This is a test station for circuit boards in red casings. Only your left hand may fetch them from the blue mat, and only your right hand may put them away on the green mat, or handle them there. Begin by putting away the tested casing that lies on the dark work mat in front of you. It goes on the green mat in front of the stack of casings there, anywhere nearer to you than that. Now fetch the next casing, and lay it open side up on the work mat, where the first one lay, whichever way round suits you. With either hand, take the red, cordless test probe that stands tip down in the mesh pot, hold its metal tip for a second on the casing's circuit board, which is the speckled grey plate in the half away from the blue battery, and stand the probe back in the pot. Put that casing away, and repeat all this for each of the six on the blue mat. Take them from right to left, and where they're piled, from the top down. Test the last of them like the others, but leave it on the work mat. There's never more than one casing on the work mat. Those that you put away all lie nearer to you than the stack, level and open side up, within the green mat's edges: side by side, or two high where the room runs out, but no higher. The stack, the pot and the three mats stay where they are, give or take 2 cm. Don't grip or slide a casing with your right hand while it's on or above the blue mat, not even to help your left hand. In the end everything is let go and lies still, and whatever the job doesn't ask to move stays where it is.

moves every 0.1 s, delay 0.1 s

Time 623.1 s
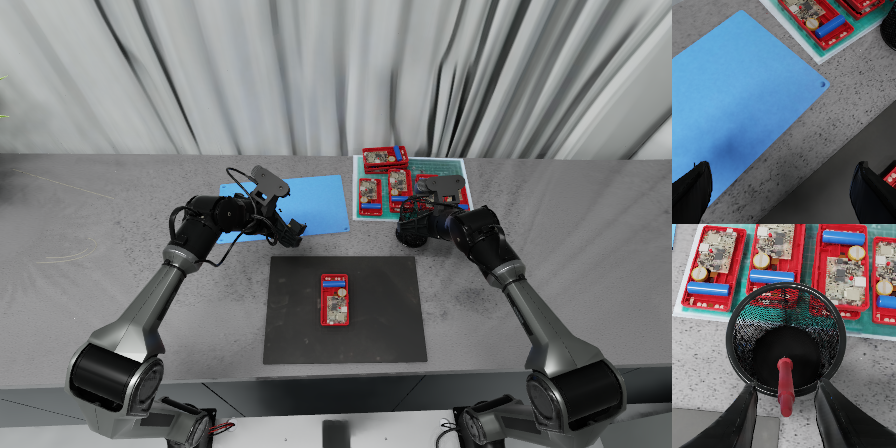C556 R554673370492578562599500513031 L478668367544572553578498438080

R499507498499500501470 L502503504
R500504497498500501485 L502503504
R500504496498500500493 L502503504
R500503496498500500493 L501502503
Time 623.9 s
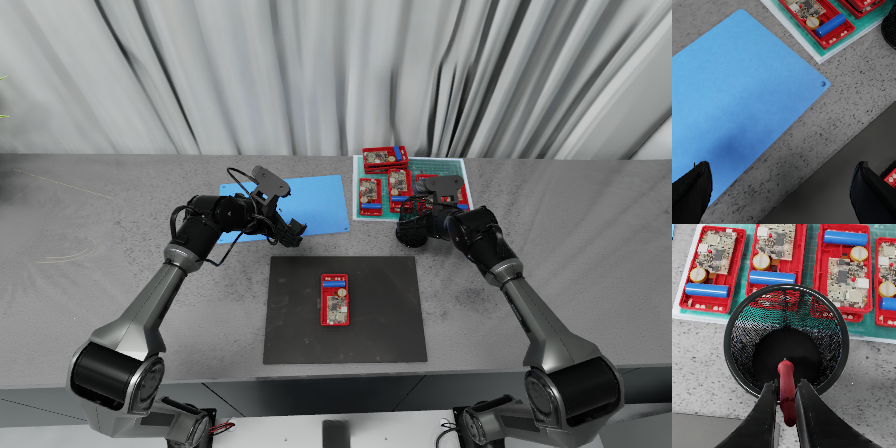C556 R554673370492578562599500513009 L478669367544573553578498438080

R502438484504499502493 L502501502
R499435477507497504493 L502501502
R497436471510496505493 L502501502
R489457463507495504493 L501501502
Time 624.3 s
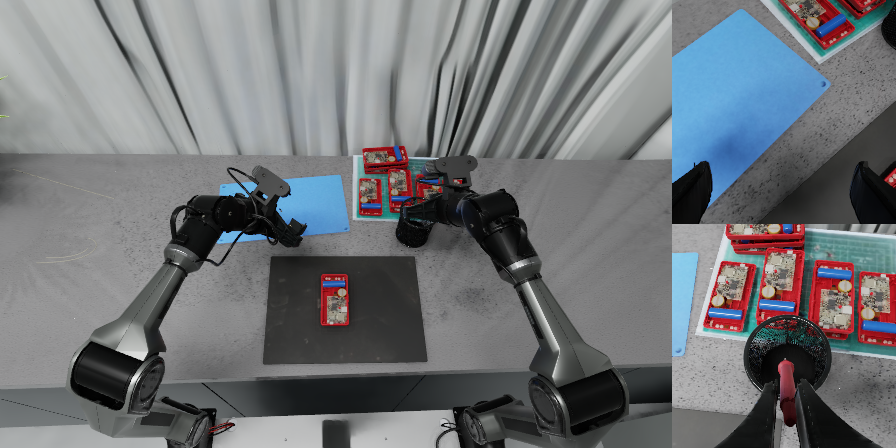C556 R554655368490574566599501514009 L478669367544573553578498438080

R481478458503495504493 L502501502
R477492461499495503493 L502501502
R477503462497495502493 L502501502
R476509463496495502493 L501501503
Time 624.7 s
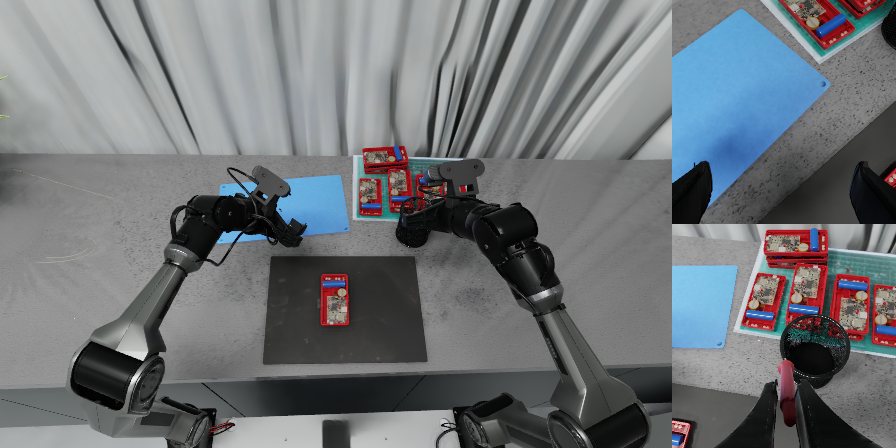C556 R548646357482570569598504521009 L478669367544573553578498438080

R474512462495494502493 L501501502
R473514463494494502493 L502501502
R474516463494494501493 L502501501
R475517464494494501493 L502501501
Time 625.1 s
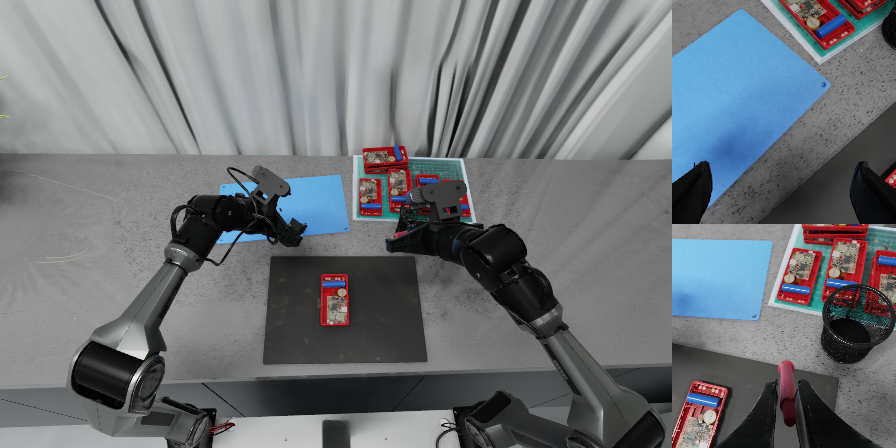C556 R538648346475572565596508528009 L478669367544573553578498438080

R474519465494494500493 L501501501
R474520467494494500493 L501501502
R475521468494495499493 L501501502
R475522469494496498493 L502501501
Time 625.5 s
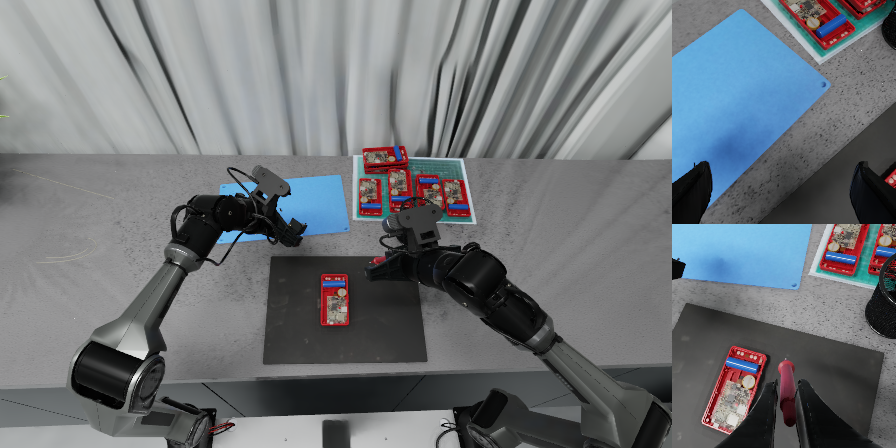C556 R528653335468575558593512535009 L478669367544573553578498438080

R476522472494497497493 L502500501
R480523476494497495493 L502500501
R485522482495498494493 L501501501
R488521486496500493493
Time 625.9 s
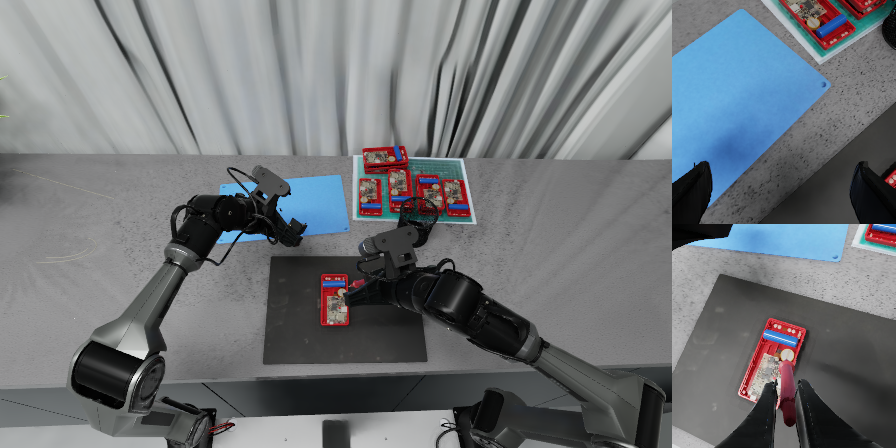C556 R518658326464578552590515540009 L478669368544573553578498438080

R491518489497501493493
R493516491497502493493 L501501501
R495513493498502493493 L502501501
R497510495498502494493 L502501501
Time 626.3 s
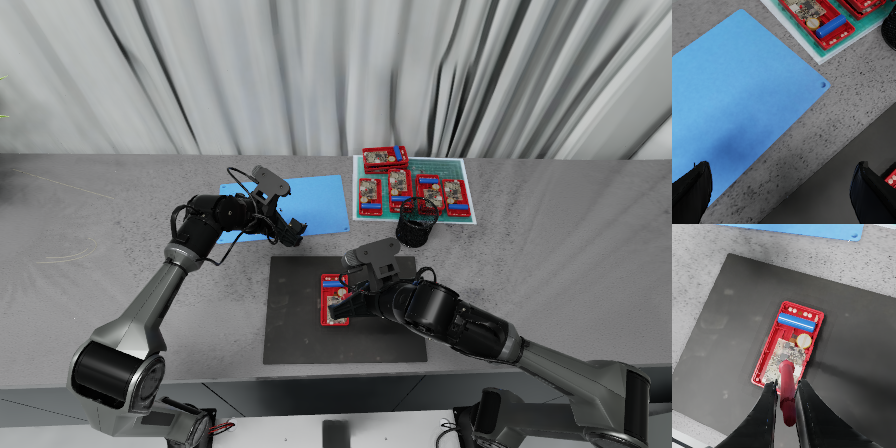C556 R514662322466580549591514540009 L478669367544573553578497438080

R501507497499502495493
R503507499500502494493
R505509499500502494493
R505511500500502493493
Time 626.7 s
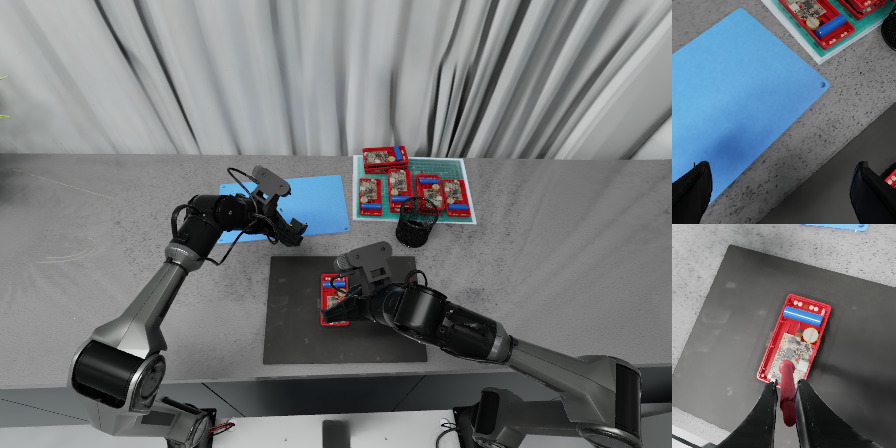C556 R512664321468581548591513539009 L478669368544573552579497438080

R505512500500502493493
R506511500500502493493
R507509500500502494493
R508507500500501494493
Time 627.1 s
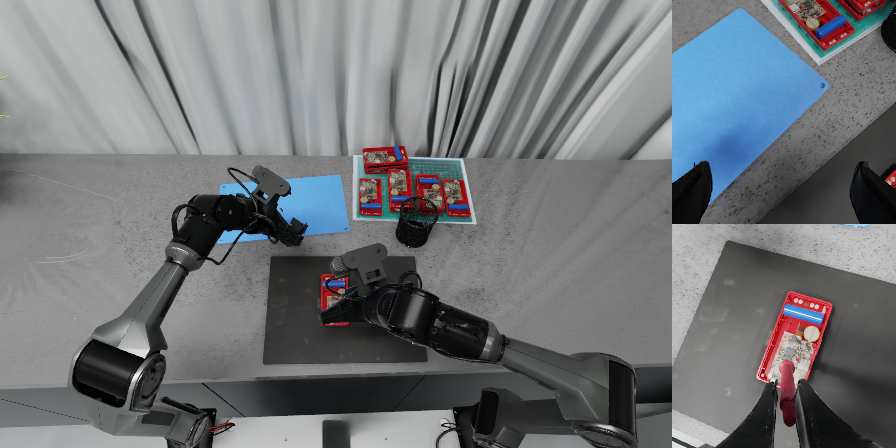C556 R511665321469582548592512539009 L479669368544573552579496438080

R509506500500501494493
R509506500500501495493
R509506500500501495493
R508506499500501495493
R508506499500501495493
R508506499500501495493
R508506499500501495493
R508506499500501495493
R508505500500501495493
R507504500500501496493
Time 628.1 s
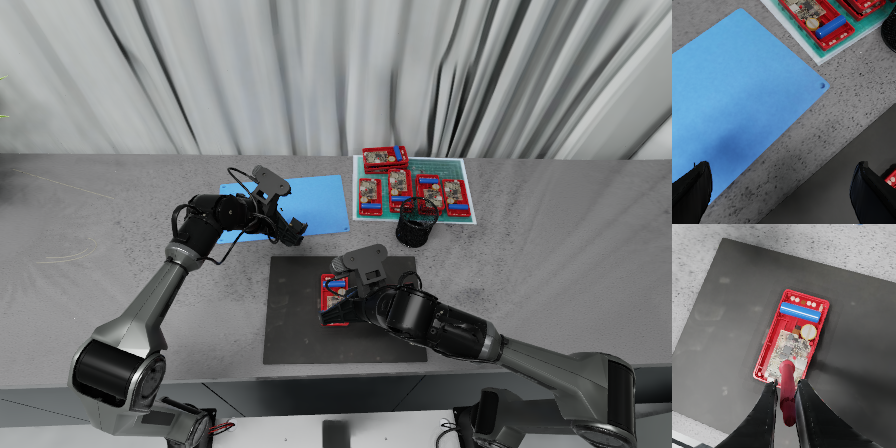C556 R511666321471583548592510538009 L479669368544573552579496438080

R504503500
R502502500
R502502500
R502502500
R502502501
R502502501
R502502500
R502502500
R502502500
R502502501
R502502500
R496504500501500499493
R489505499
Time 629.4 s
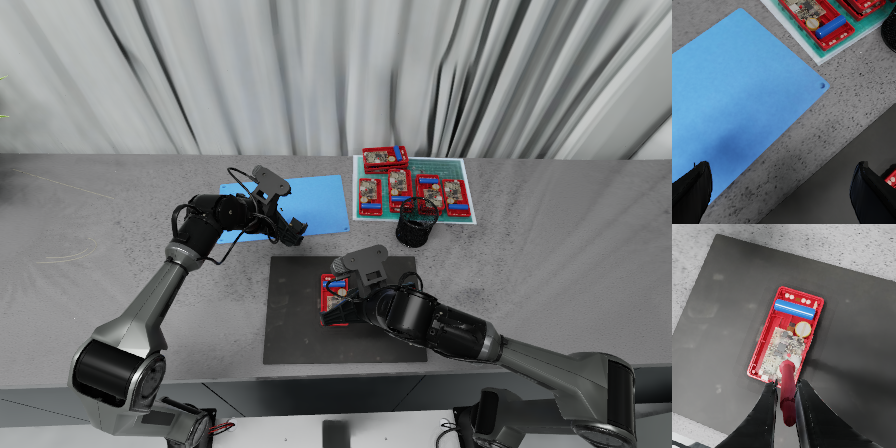C556 R512666321473583548592508538009 L479669368544573552579496438080

R491513499
R495518500
R498516501
R499513501
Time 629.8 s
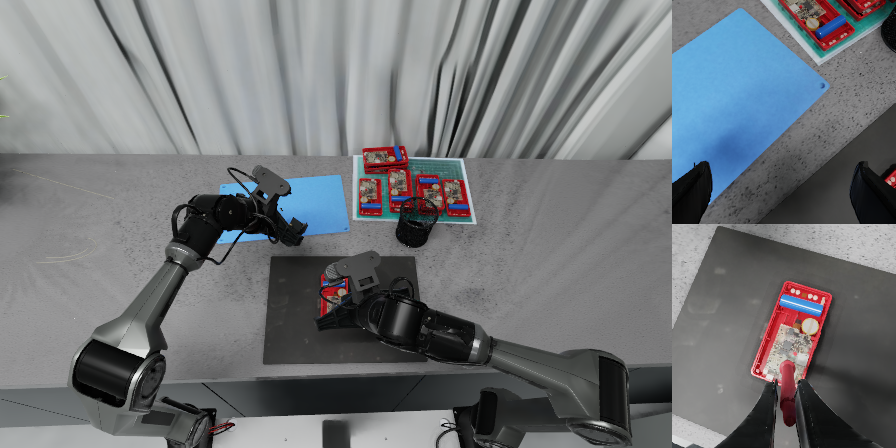C556 R510670320473583548592508538009 L479669368544573552579496438080

R499513501
R498512502
R498512502
R498511502
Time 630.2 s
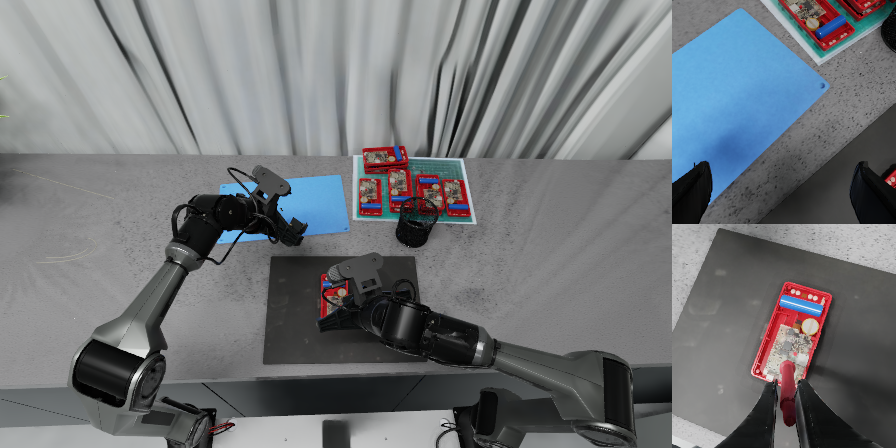C556 R510670320472582549592508538009 L479669368544573552579496438080

R498511502
R498511502
R498511502
R498510502
R498510502
R498510502
R498510502
R498509502
R502494501500498502493
R507480500501497506493
R520468512503498507493
R532457523506500507493
R535459530507502506493
R533465529507502504493
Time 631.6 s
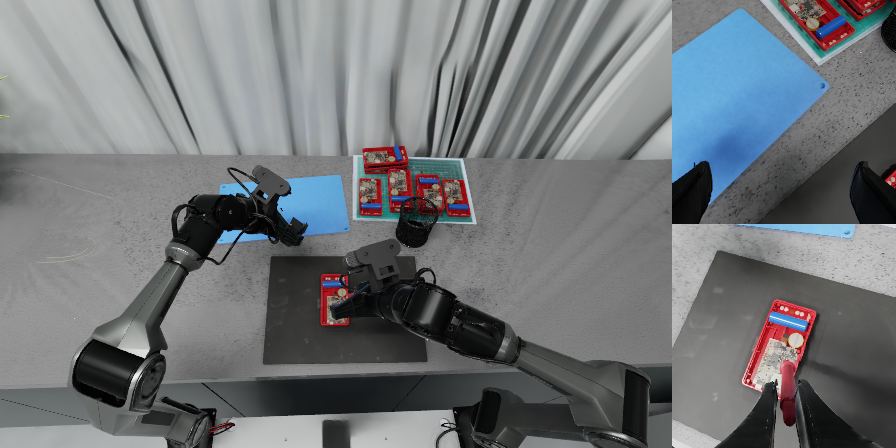C556 R517662325468579551591512539009 L479669368544573552579496438080

R530471526507502503493
R520478518505501503493
R519478519506501503493
R520476522506502503493
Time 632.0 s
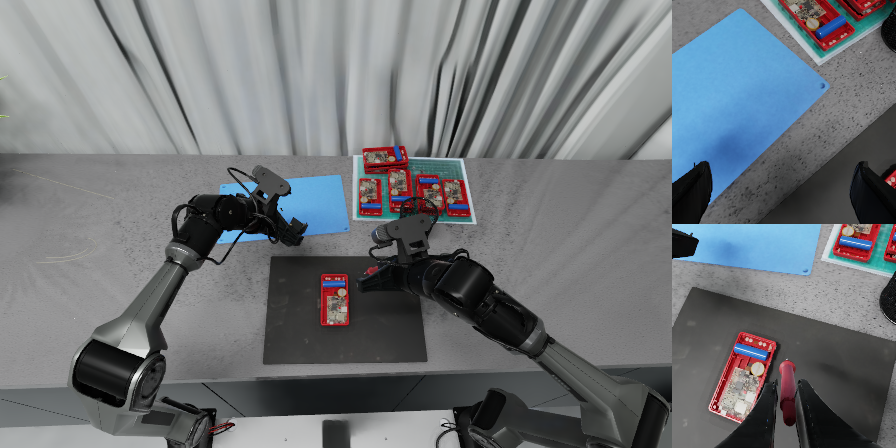C556 R527655334469576557593510536009 L479669368544573552579496438080

R524473527508503503493
R517476521507502504493
R516477523507502504493
R517477527508503504493
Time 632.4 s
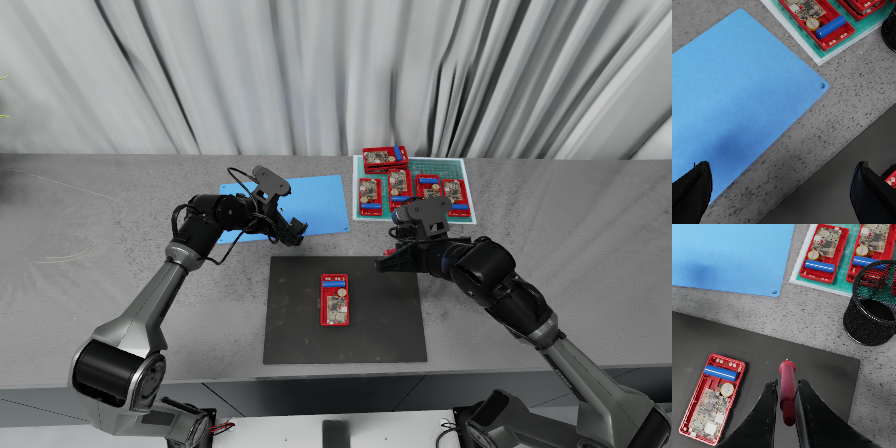C556 R535651341473574561594507533009 L479669368544573552579496438080

R520475533509503503493
R513479528507502503493
R513482530506502503493
R515483532506502503493
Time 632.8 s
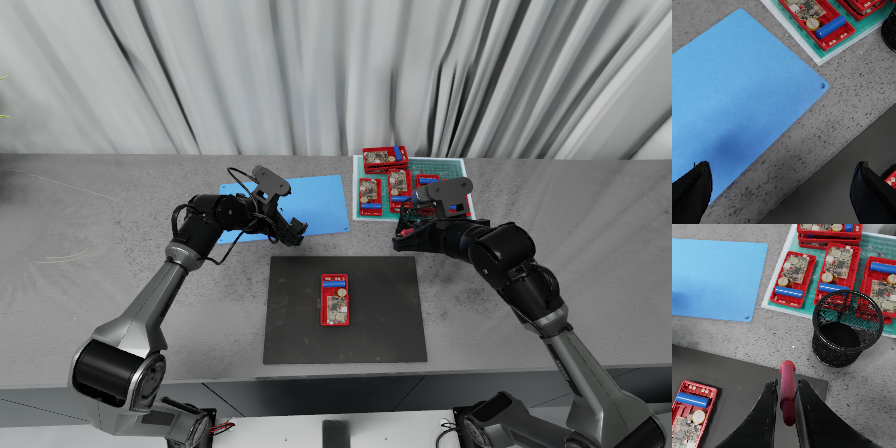C556 R543647349477571566596505528009 L479669368544573552579496438080

R519481536507503502493
R513483529507502503493
R511493529505502503493
R510504531503502502493
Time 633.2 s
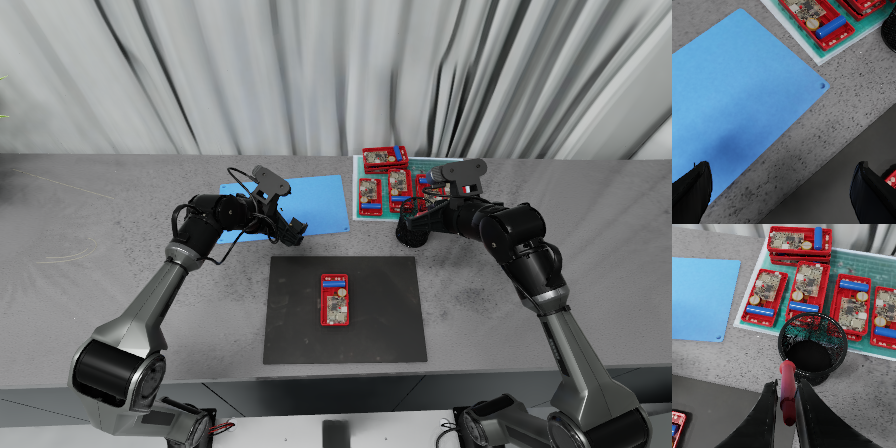C556 R551645358481570569597502524009 L479669368544573552579496438080

R509508533502502502493
R502516528500501502493
R496523522497500503493
R492530519495500503493
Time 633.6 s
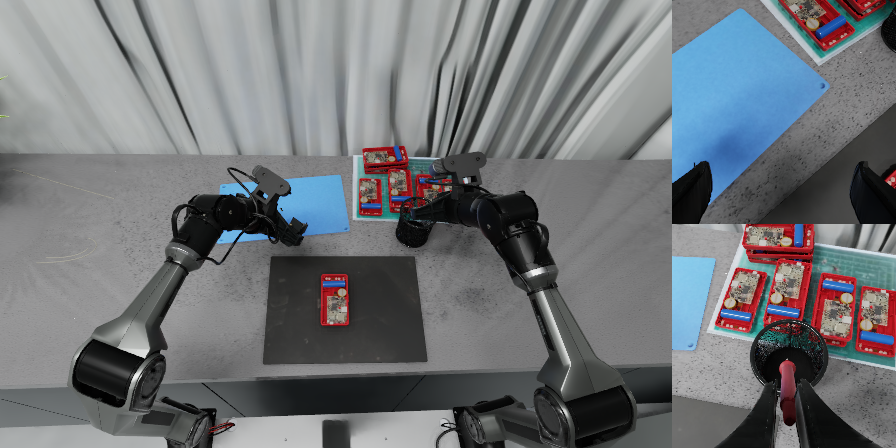C556 R555654367486574566598500522009 L479669368544573552579496438080

R492523514496500503493
R492524512499500504493
R492526511501500504493
R493521509502500504493
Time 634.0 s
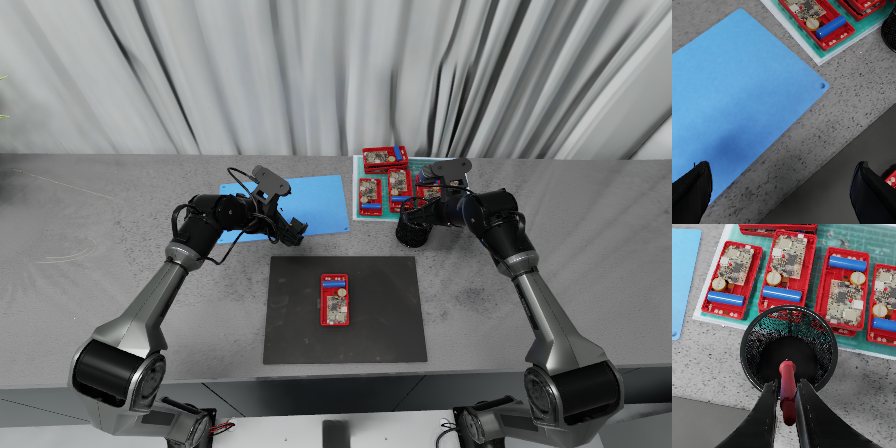C556 R554664370487579560598500522009 L479669368544573553579496438080

R493515508503500505493
R493509507504500505493
R493501506504500505525
R494496504504500505525
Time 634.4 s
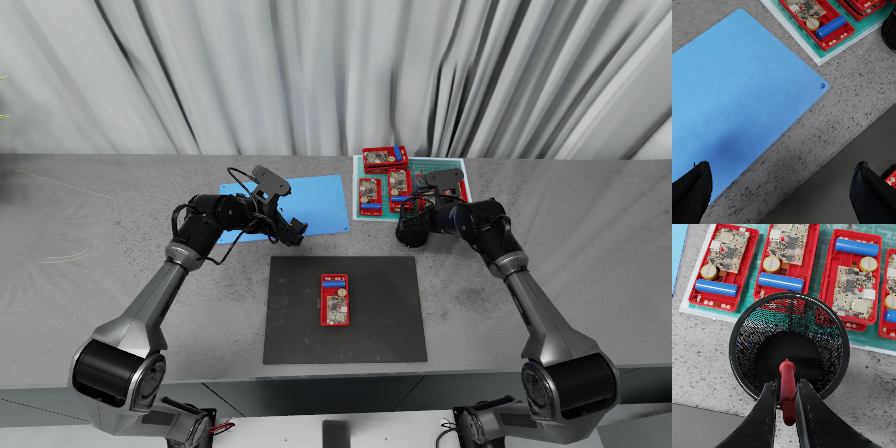C556 R554672372487579559598500522012 L479669368544573553579496438080

R494492503504500505518
R494492502504500505500
R494491502503501505500
R494491502503501505500
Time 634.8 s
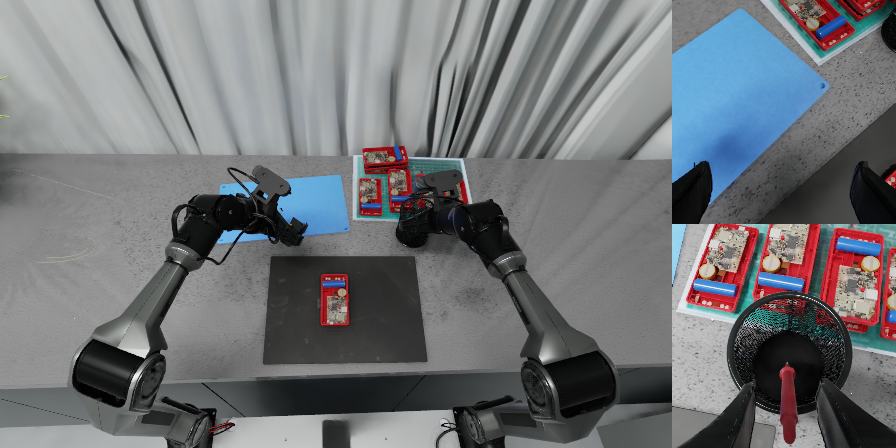C556 R554673372487579560598500522032 L479669368544573553579496438080

R494490502503500505500
R496475493504500505500
R498459485504500505500
R499448477504500505528
R500441474504500505528
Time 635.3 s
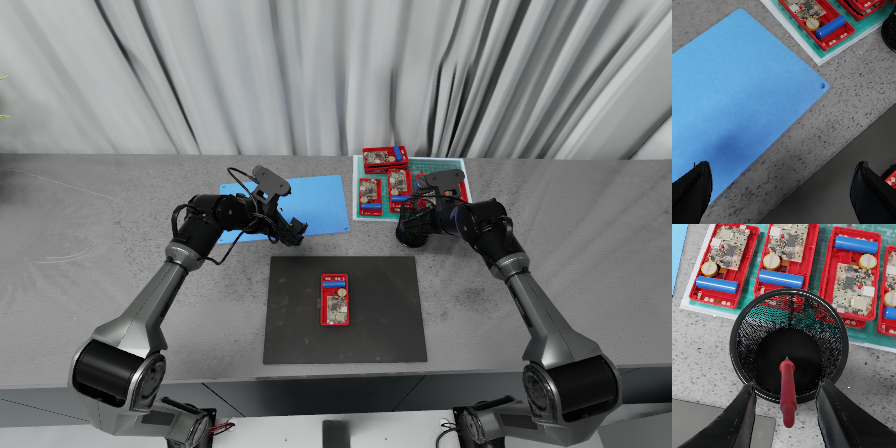C556 R554669370487579559598500522039 L479669368544573553579496438080

R499452478503500505515
R497464483503500504500
R496477490503500504500
R495483495503500505500
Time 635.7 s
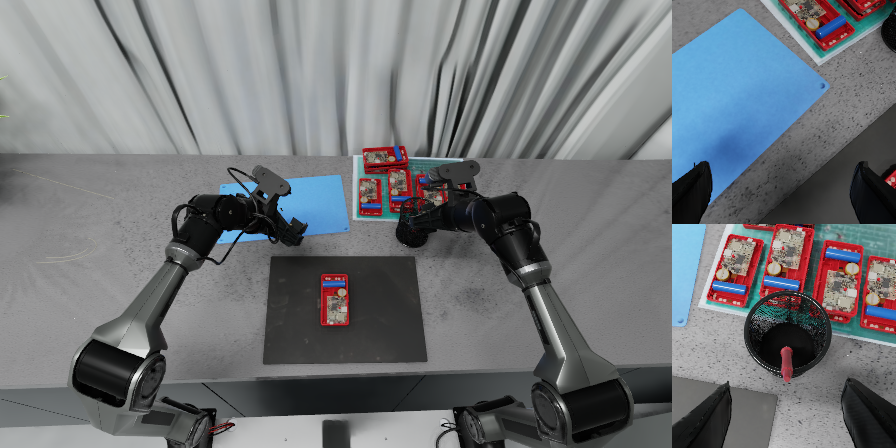C556 R556658364487579560598500522060 L479669368544573553579496438080

R495486498503500505500
R494486498503499504500
R493487498504499504500
R493487499504499505500
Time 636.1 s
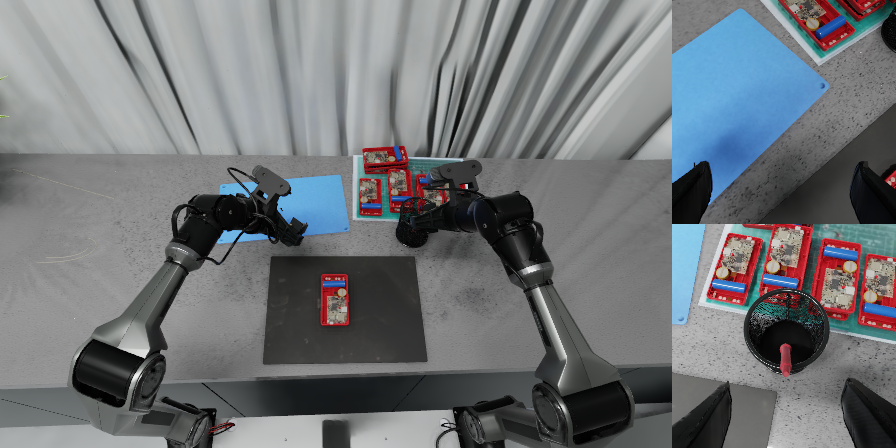C556 R556657363487579559598500521060 L479669368544573553579496438080

R494488499504499505500
R494488499504499505500
R493488499504499505500
R493488499504499505500
R493488499504499505500
R493488499504499505500
R493488499504499505500
R494489500503500504500
R496492501502500503500
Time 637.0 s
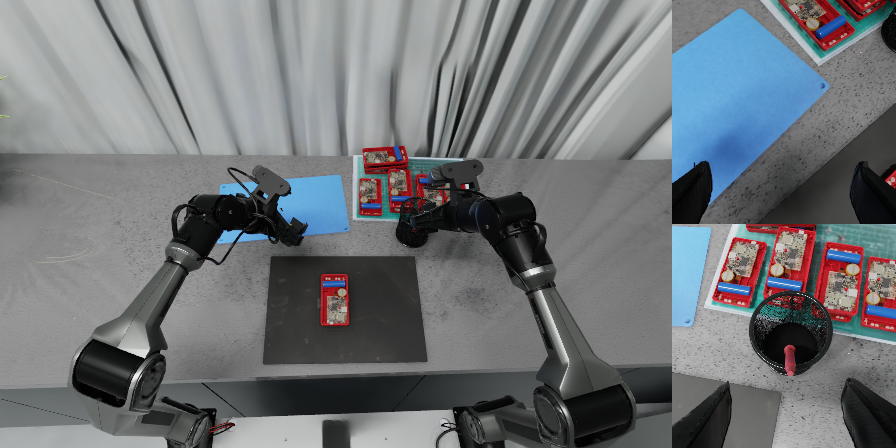C556 R555656363485578560598502522060 L479669368544573553579496438080

R498495501
R498496501
R499496501
R499497501
R499497501
R499497501
R499497501
R499497501
R499497501
R500497501
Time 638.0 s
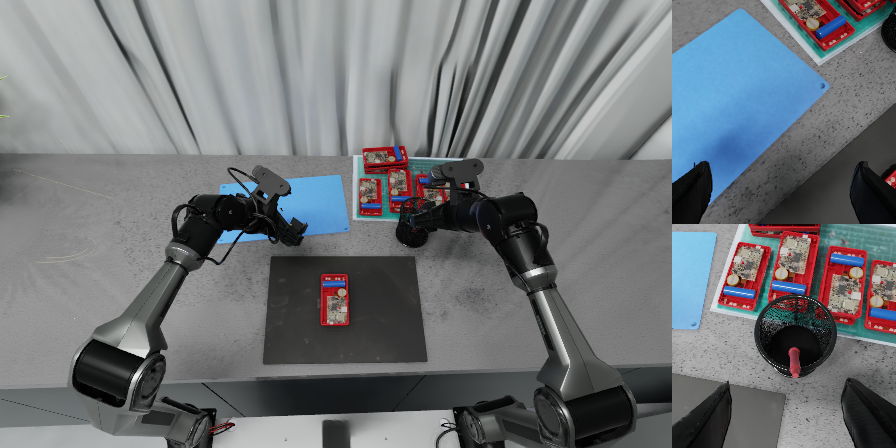C556 R554655363484578561598503522060 L479669368544573553579496438080

R500497501
hold
hold
hold
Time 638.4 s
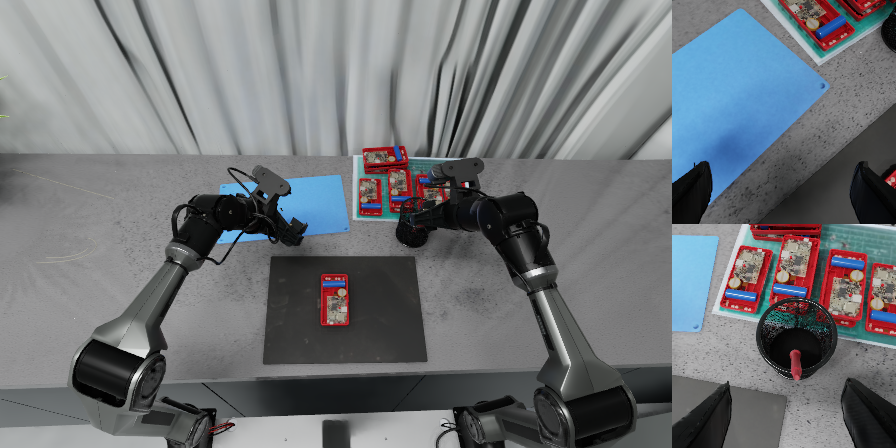C556 R554654363484577561598503522060 L479669368544573553579496438080

hold
hold
hold
hold
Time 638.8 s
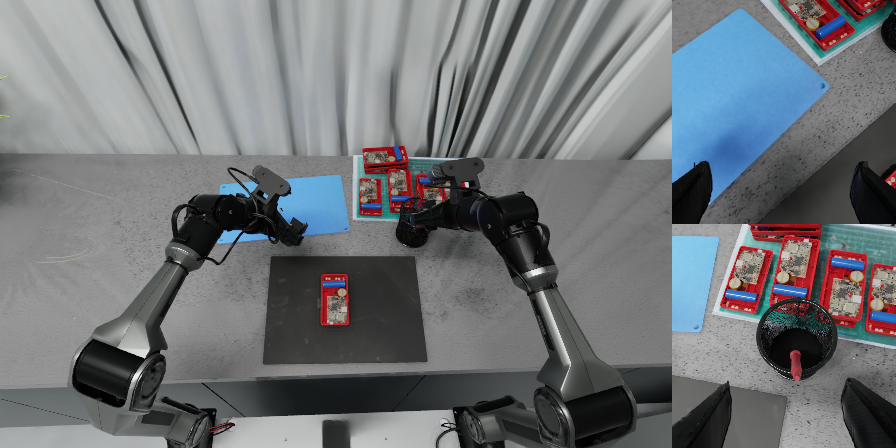C556 R554654363484577562597503522060 L479669368544573553579496438080

hold
hold
hold
hold
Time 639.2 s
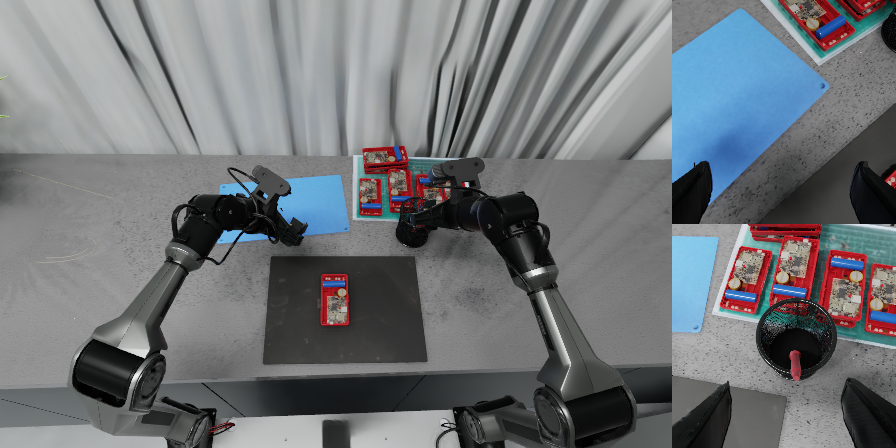C556 R554654363484577562598503522060 L479669368544573553579496438080

hold
hold
hold
hold
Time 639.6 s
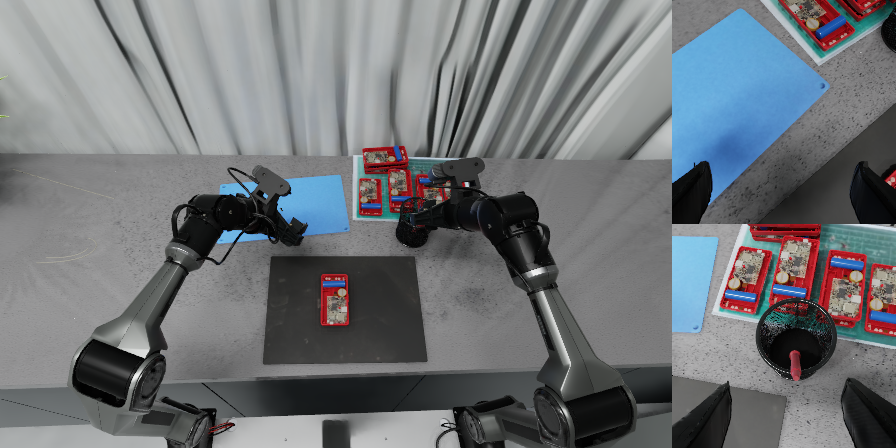C556 R554654363484577562598503522060 L479669368544573553579496438080

done
